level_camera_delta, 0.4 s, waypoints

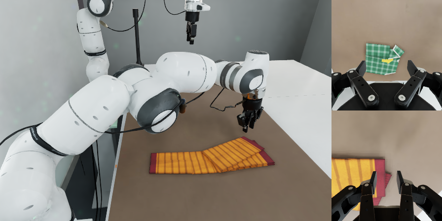R 368 531 783, 10 99 6, 84 -11 52, 40. L 136 253 1225, -4 100 -1, 8 -1 -100, 88. Camera 595, 0 49 87, 100 0 0

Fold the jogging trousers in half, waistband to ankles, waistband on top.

R499535500500500500501
